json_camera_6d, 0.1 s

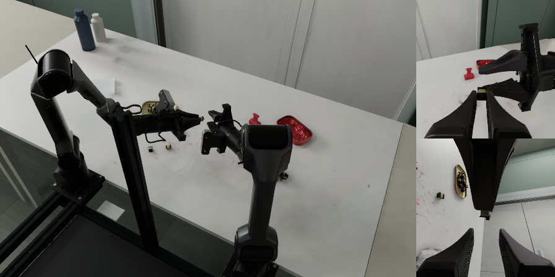R 12 -62 1122, -48 -50 72, 9 -85 -52, 34. L -40 -60 1111, 91 -10 40, 37 64 -67, 12. Camera 925, 0 -69 -72
{"right": {"position": [0.012, -0.062, 1.122], "rotation": [-0.873, 0.185, -0.452, 0.091, -0.847, -0.523], "gripper": 0.034}, "left": {"position": [-0.040, -0.060, 1.111], "rotation": [0.189, -0.761, -0.621, 0.368, 0.641, -0.673], "gripper": 0.012}}

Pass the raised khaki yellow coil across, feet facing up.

{"right": {"position": [0.012, -0.062, 1.122], "rotation": [-0.873, 0.184, -0.451, 0.091, -0.848, -0.523], "gripper": 0.034}, "left": {"position": [-0.040, -0.060, 1.112], "rotation": [0.057, -0.926, -0.372, 0.390, 0.364, -0.846], "gripper": 0.006}}
